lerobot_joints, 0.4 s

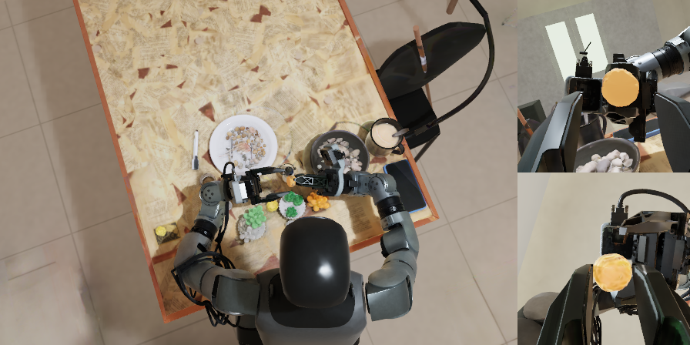R joints -50 -25 22 29 78 60 69, 255 22 195, -3 94 34, 24 34 -91, 23. L joints -32 42 -36 21 -61 -47 -72, 251 51 190, 8 -93 35, -93 -19 -31, 45. Camera -29 98 1311, 26 1 -97, 2 -100 0
{"right_j1.pos": -50.0, "right_j2.pos": -24.7, "right_j3.pos": 21.9, "right_j4.pos": 29.3, "right_j5.pos": 78.5, "right_j6.pos": 59.6, "right_j7.pos": 68.6, "right_grip.pos": 28, "left_j1.pos": -31.9, "left_j2.pos": 41.5, "left_j3.pos": -35.6, "left_j4.pos": 21.3, "left_j5.pos": -60.6, "left_j6.pos": -47.2, "left_j7.pos": -72.1, "left_grip.pos": 55}

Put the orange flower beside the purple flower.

{"right_j1.pos": -50.0, "right_j2.pos": -24.7, "right_j3.pos": 21.9, "right_j4.pos": 29.3, "right_j5.pos": 78.5, "right_j6.pos": 59.6, "right_j7.pos": 68.6, "right_grip.pos": 0, "left_j1.pos": -32.7, "left_j2.pos": 41.4, "left_j3.pos": -37.4, "left_j4.pos": 17.1, "left_j5.pos": -56.0, "left_j6.pos": -45.5, "left_j7.pos": -65.3, "left_grip.pos": 56}
